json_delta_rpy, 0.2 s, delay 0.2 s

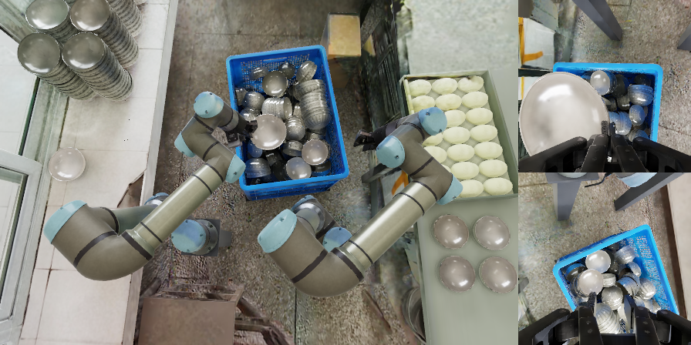R 352 -342 312, 8 32 -94, 24 91 33, 36. L 389 69 284, 8 -34 -94, -21 91 -34, 2. Camera -6 -14 1343, 23 3 -97, 5 -100 -2

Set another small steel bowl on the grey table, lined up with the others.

{"right": {"position": {"x": 15.8, "y": 32.7, "z": -0.2}, "rotation": {"roll": 0.0, "pitch": 0.1, "yaw": 3.2}, "grip": 0.42}, "left": {"position": {"x": 3.2, "y": -41.0, "z": -0.6}, "rotation": {"roll": 0.0, "pitch": -0.1, "yaw": -3.3}, "grip": 0.00}}
